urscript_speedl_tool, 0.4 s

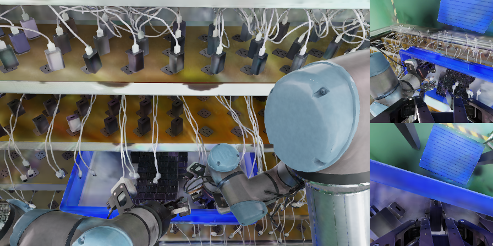R 87 851 486, -5 99 16, -96 0 -28, 25. L -27 607 342, 29 69 66, -92 39 -1, 47. Camera 661, 1 70 71, 100 -1 0

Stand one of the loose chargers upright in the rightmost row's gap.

speedl(in_tool([-0.003, 0.003, -0.022, -0.12, -0.04, 0.28]), a=5) # right
rq_move(255) # right
speedl(in_tool([0.005, -0.002, 0.047, 0.03, -0.01, -0.02]), a=5) # left
rq_move(174) # left
